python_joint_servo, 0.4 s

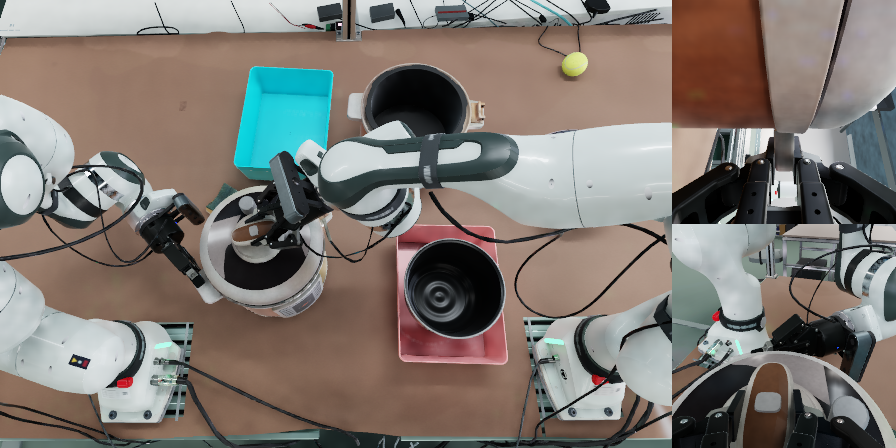R joints 38 20 34 -110 78 156 -108, 211 203 298, -26 81 -52, 95 30 -2, 44. L joints -17 16 17 -150 -43 77 84, 133 338 198, -76 -65 -1, -1 -1 100, 17. Camera -35 32 1047, 33 1 -94, -1 -100 -2
right.servo_j([0.664, 0.352, 0.594, -1.926, 1.356, 2.717, -1.881])
right.gripper.move(0.044)
left.servo_j([-0.293, 0.286, 0.293, -2.624, -0.743, 1.350, 1.471])
left.gripper.move(0.017)

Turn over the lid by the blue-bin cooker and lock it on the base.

right.servo_j([0.645, 0.444, 0.531, -1.794, 1.079, 2.433, -1.847])
right.gripper.move(0.004)
left.servo_j([-0.291, 0.286, 0.293, -2.623, -0.743, 1.349, 1.470])
left.gripper.move(0.000)
